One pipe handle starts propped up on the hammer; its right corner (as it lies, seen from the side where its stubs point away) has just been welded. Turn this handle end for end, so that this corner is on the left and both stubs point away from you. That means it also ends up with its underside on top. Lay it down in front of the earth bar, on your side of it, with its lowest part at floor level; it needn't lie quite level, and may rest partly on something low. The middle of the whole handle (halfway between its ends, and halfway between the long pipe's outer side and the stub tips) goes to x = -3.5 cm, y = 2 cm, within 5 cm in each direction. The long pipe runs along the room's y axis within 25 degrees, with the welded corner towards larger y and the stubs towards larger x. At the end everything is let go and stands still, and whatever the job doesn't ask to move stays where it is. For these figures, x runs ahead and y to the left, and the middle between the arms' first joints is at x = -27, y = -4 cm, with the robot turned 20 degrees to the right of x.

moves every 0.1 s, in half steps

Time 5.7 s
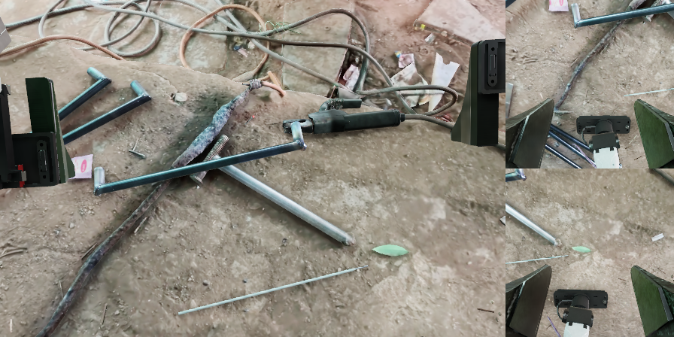C567 R569595307494587549600502508087 L435595294498588547600499507087

R489504501501498498462
R481508501499496498462
R454522502497490495478
R434532505498486491500
R407546506499478487500
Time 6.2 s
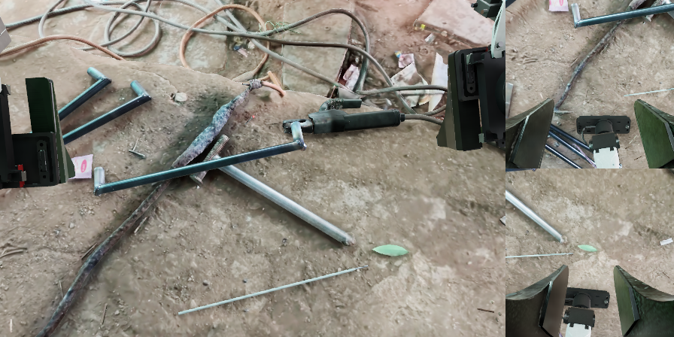C567 R560600308491589544598501518050 L435595294498588547600499507087

R392546509503476482500
R383546512507474481500
R382546516509474480500
R384556523508474477500
R383566529506472477500
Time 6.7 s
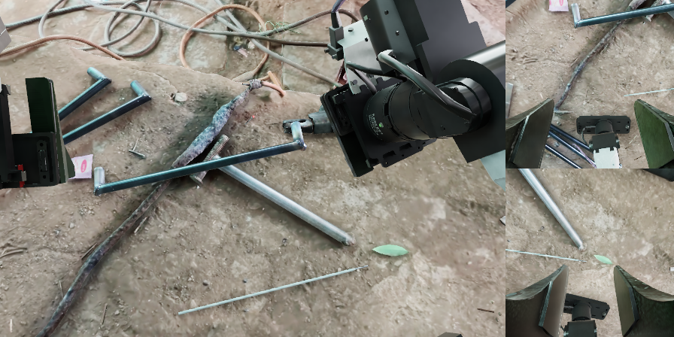C567 R535609307489590542590491542050 L435595294498588547600499507087

R380574532505468474500
R380574530505464472500
R380572530508458471500
R378566532508452471500
R376558538512442470500
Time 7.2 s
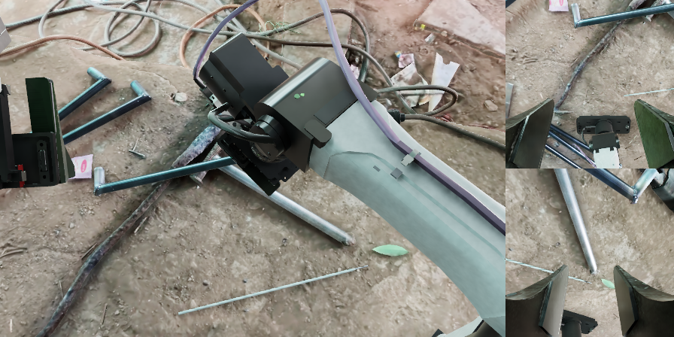C567 R506629310494593535569478569050 L435595294498588547600499507087

R375556541515436469500
R383562542516424463500
R388568541515414458500
R413562541516412457500
R431552542518412457500
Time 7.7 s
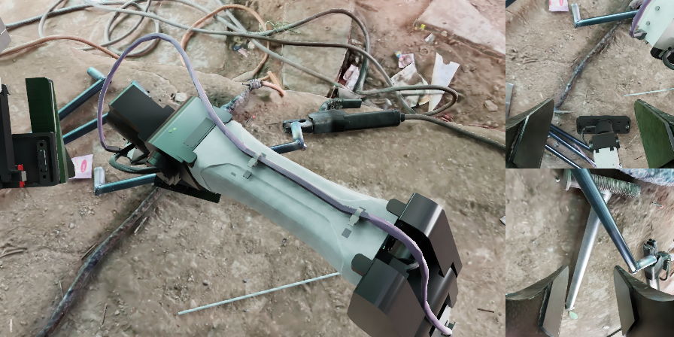C567 R483646314496593536522466591050 L435595294498588547600499507087

R459534539518422463500
R473522538517432467500
R485510531515448475500
R494514521512462478500
R501520511507476481500
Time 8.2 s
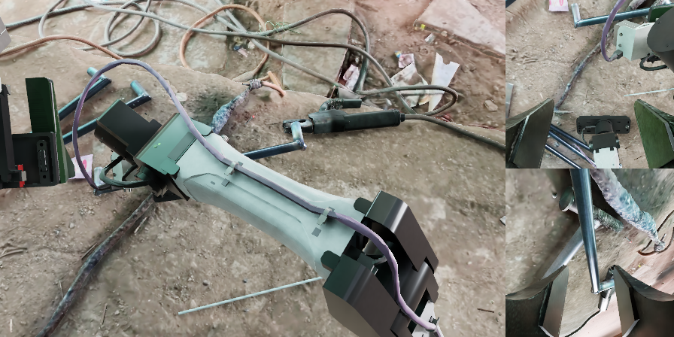C567 R478649319494591541486459590050 L435595294498588547600499507087

R503516505506484485500
R503512503505490489500
R506514502503494488500
R506512500503496490500
R506510500503496490500
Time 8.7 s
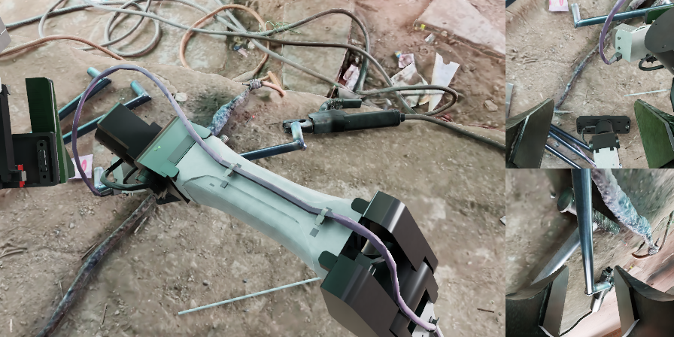C567 R478649320494590542480457588050 L435595294498588547600499507087

R506510500502498492500
R506512500500498494500
R504510499
R502506499
hold
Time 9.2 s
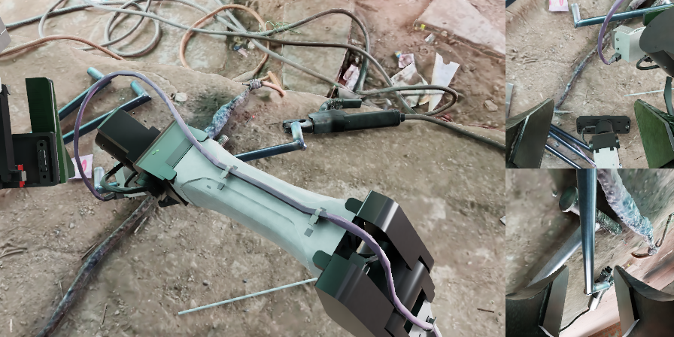C567 R479651319497590543478458588050 L435595294498588547600499507087

hold
hold
R500522508500502500488
R498546516500500500488
R498564524500500500492
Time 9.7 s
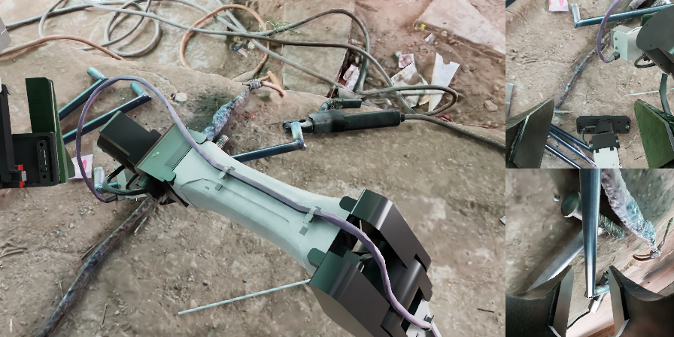C567 R479655320497591542477458588038 L435595294498588547600499507087

R496568530
R494550531
R495534534502502507500
R497518528502502509500
R498512522502502507500
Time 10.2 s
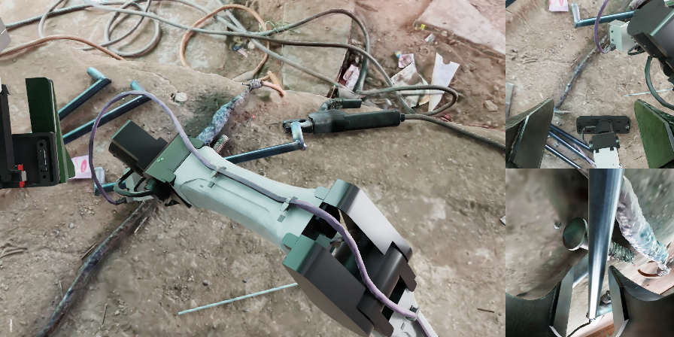C567 R478664323498590543476458588038 L435595294498588547600499507087

R498508516
R499506512
R502506509
R502504509
R502504507
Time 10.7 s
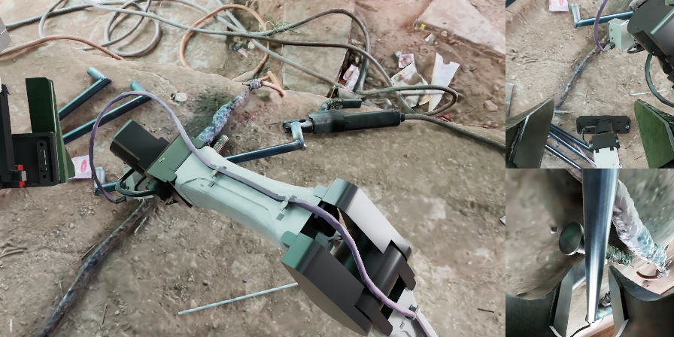C567 R477665324497590543477457587038 L435595294498588547600499507087

R502502507
R501502504
hold
hold
R496500499
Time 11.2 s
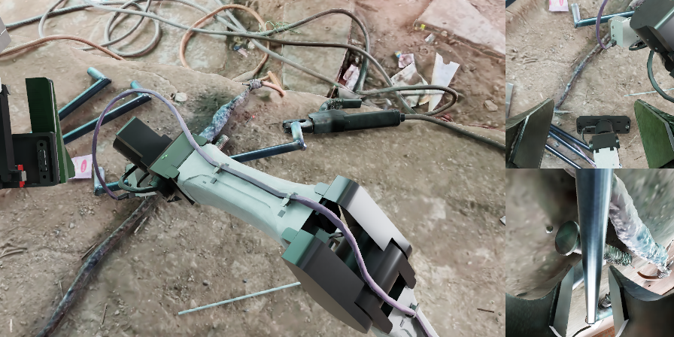C567 R478665325497590543478457588038 L435595294498588547600499507087

hold
hold
hold
hold
R498498499500500500462 L500500500500500500477
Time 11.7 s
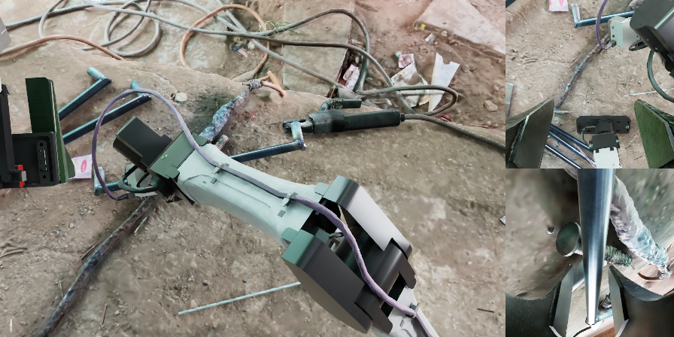C567 R478665325496590543478457588028 L435595294498588547600499507082

R498498499500500500462 L500500500500500500477
R501500498498500499482 L500500500500500500486
R501500496498500499482
R501500496498500499482
hold
R501488496 L506494487506500500500
R501476498 L512488472511500499500
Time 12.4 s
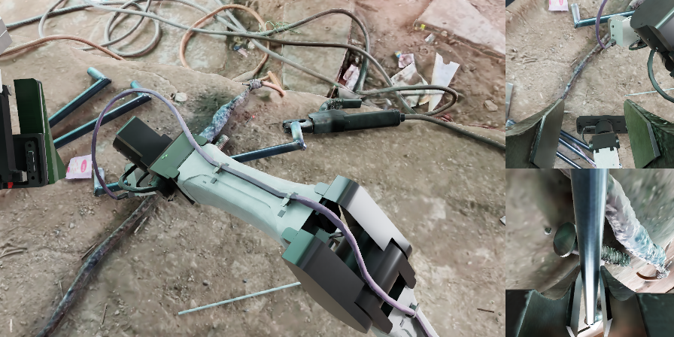C567 R478665325496590543478457587019 L435596294498588547600499507064

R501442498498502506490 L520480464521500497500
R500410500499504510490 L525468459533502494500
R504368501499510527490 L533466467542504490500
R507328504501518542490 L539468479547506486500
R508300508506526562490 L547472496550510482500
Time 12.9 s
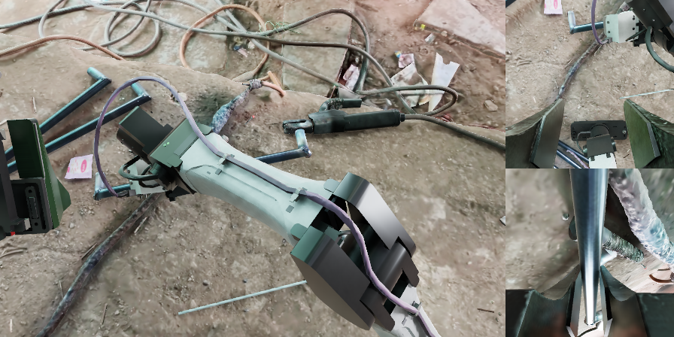C567 R480662321495595531482469593019 L439594284500580560600496505064

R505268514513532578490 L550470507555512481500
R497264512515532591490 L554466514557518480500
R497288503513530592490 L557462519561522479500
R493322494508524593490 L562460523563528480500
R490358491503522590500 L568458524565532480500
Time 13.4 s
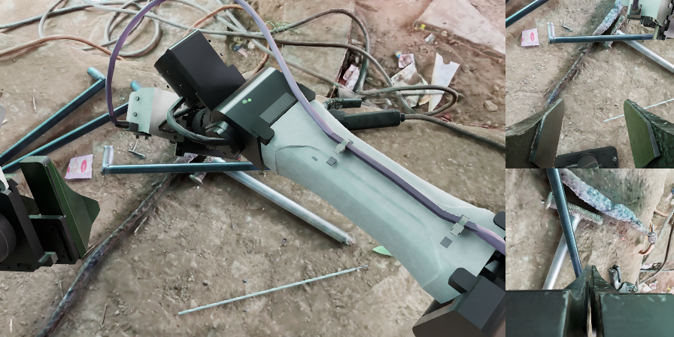C567 R484629322459583537516466593000 L448595284514559579599486494064

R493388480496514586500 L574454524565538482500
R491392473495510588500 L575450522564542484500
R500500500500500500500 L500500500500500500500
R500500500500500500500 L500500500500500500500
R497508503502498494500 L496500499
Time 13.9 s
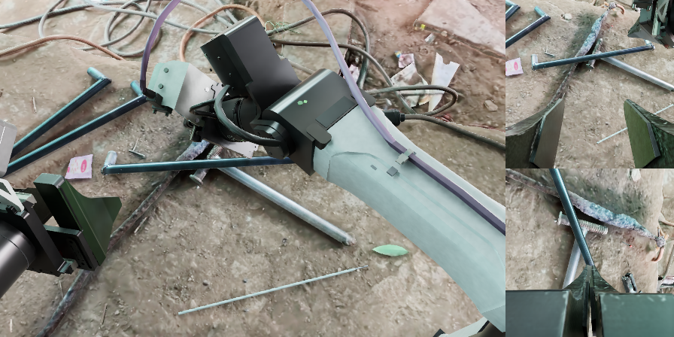C567 R485626320445576535527477593000 L453595286524546586597482483064

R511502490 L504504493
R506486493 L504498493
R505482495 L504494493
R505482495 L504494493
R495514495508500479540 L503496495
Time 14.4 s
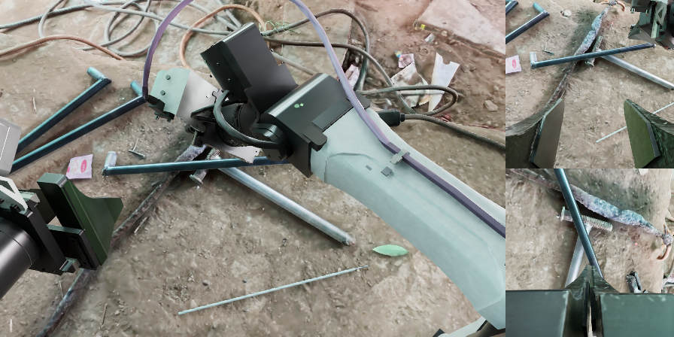C567 R486628320446577534527478594006 L453595286524546585597482483064

R485544496510500455540 L503496495
R471582499516494424538 L503496497
R464614503520490402511 L502498499
R482614506523490398506
R504592507527490406500
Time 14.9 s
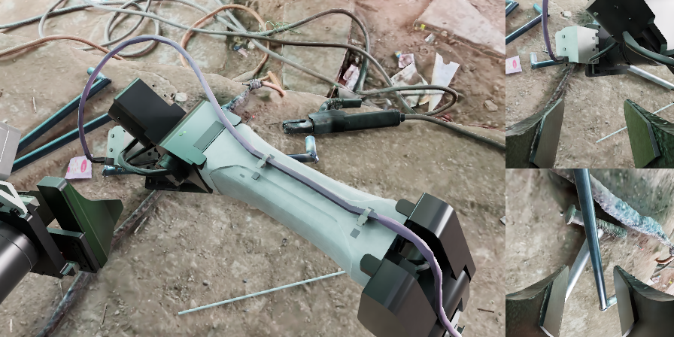C567 R475647317481591536505464593049 L453595285524546586597482483064

R523540514523494436500
R528502518518498461500
R525482517513500481500
R517482515509502488500
R512486509507502489500
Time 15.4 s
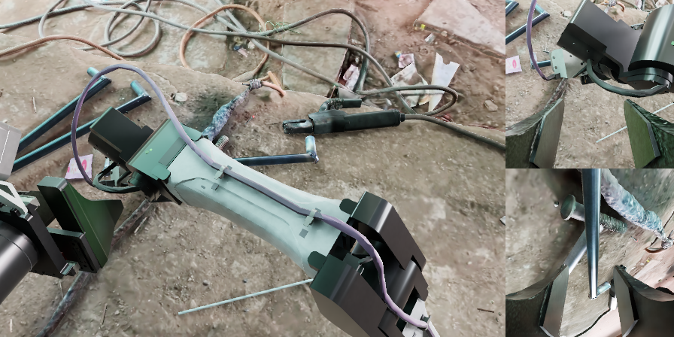C567 R477650318497590543495457590049 L453595285524546586597482483064

R509490506506502493500
R505500503503500495500
R504510499
R503510497
R501512496
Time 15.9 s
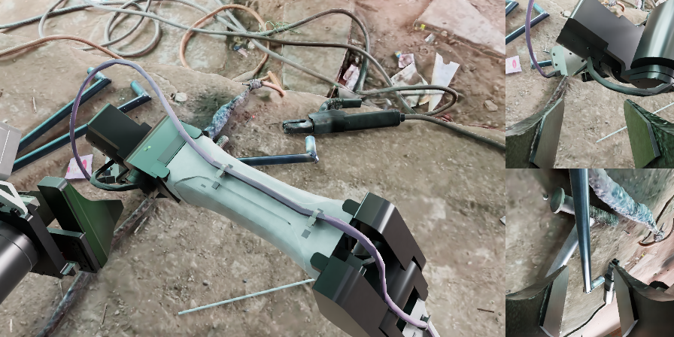C567 R478648320499589546495454589049 L453595285524546586597482483064

R501512496
R501512496
R501510496
R503508497
R501506498
hold
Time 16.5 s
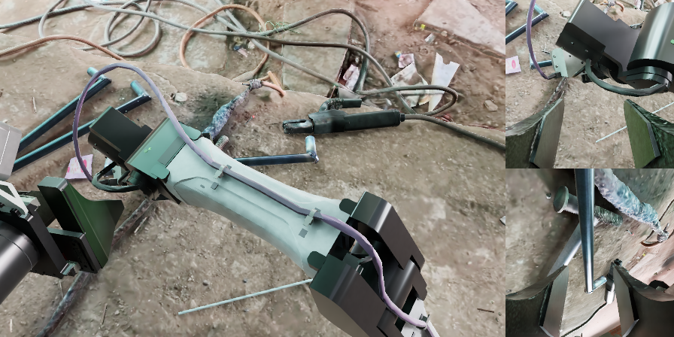C567 R479650319500589545494455589049 L454595285524546586597482482064

hold
hold
R497528512498500501488
R496554522496500501488
R494574530496498501493
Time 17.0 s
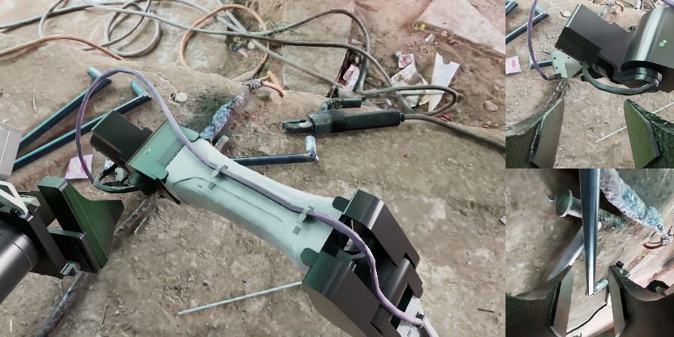C567 R479654320502590544493456590038 L454595285524546586597482482064

R494578538
R490558537498498506500
R483538533499498510500
R479520525501498511500
R480510522501498511500
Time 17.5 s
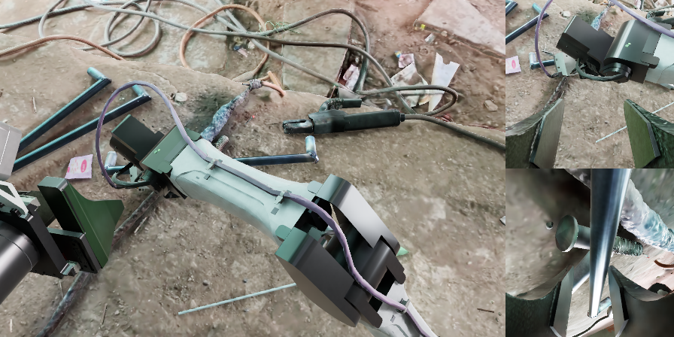C567 R480665323504591541492459591038 L454595285524546586597482482064

R481502518501498511500
R484498514501500511500
R486496515504500509500
R486494515504500509500
R486494513502500509500
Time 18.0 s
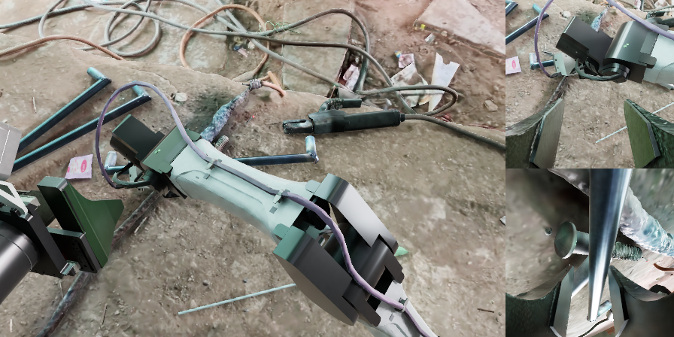C567 R480666324503591541491459591038 L454595285524545586597482482064

R489496511502500509500
R489496510502500507500
R492494508502500507500
R493496504
R495496503
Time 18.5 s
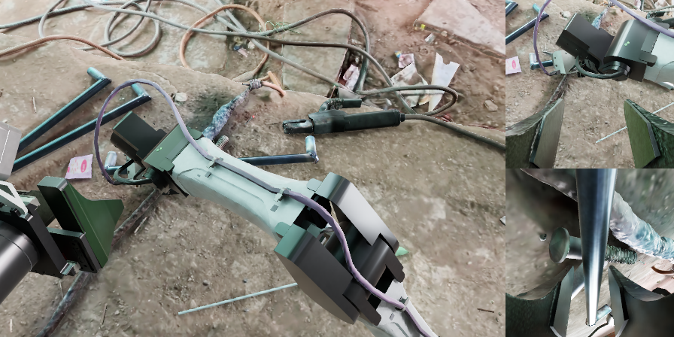C567 R478666325500591542493458590038 L454595285524545586597482482064

R498496501
R500496500
R500496500
R500496500
R500496500
R500496500
R500496500
R500496500
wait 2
R502496501500500500462
R500496500500500500462
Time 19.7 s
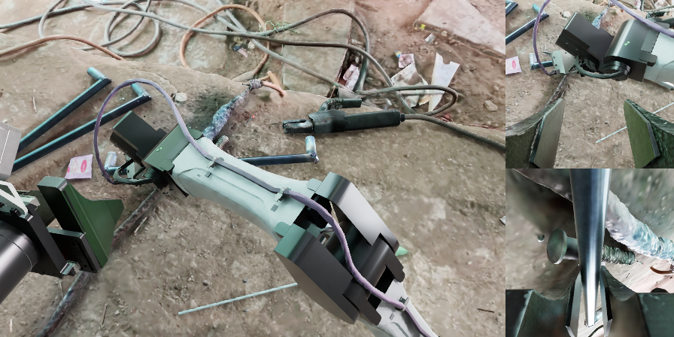C567 R478666326500590543493457590019 L454595285524545586597482482064

R501498498498500499481
R501498498498500499482
R501498496498500499482
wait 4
R498486499 L502500494502500501500
R498474499 L504500491504500501500
R500442500501502504490 L507498489508502500500
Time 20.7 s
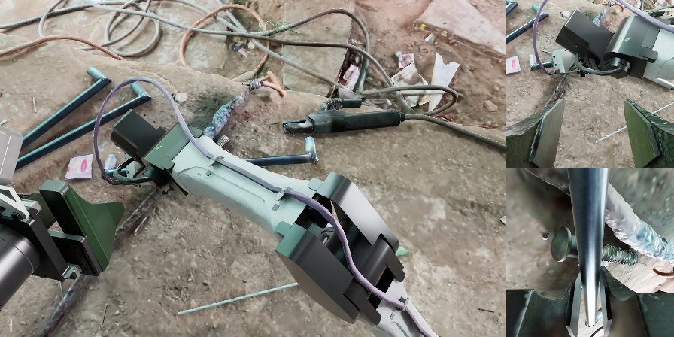C567 R478666324499592539492461592019 L454595284524545586597482482064

R500408506504504507490 L507494489513502499500
R505366512507510520490 L510492494515504500500
R508332517512516534490 L512488495517504498500
R515308512513524553490 L513486497519506499500
R516286508515528568490 L516488500519508497500
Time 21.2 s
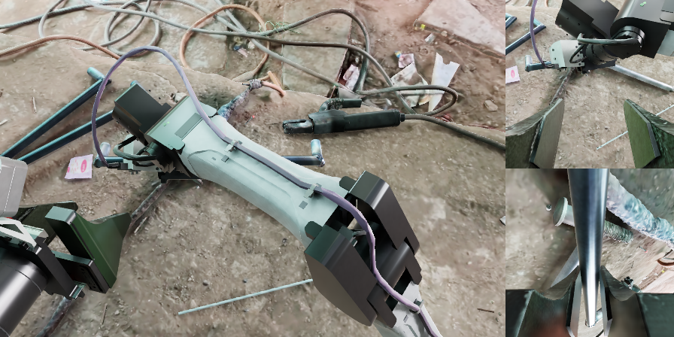C567 R480652323491594533502467595019 L456595282527536589596485477064

R512290503514528578490 L520484501521510497500
R507314496513526582490 L522480502524512496500
R500344492511522584490 L528478503524516496500
R489362493510518587490 L532476502524520496500
R484360492513514592490 L537476501523522498500
